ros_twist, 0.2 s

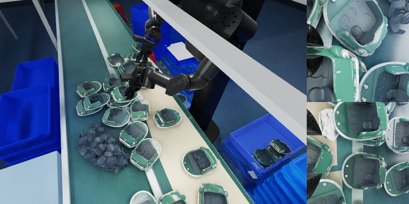R 244 -312 220, 51 0 -86, 0 -100 0, 63. L 406 -129 105, 50 -8 -86, 5 -99 12, 15. Camera 544 676 952, -26 -61 -75, -92 39 0

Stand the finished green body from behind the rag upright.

right_twist: {linear: {x: 0.000, y: 0.000, z: 0.000}, angular: {x: 0.00, y: 0.00, z: 0.00}}
right_gripper: {position: 0.064}
left_twist: {linear: {x: 0.002, y: 0.000, z: 0.079}, angular: {x: 0.00, y: -0.01, z: 0.01}}
left_gripper: {position: 0.000}
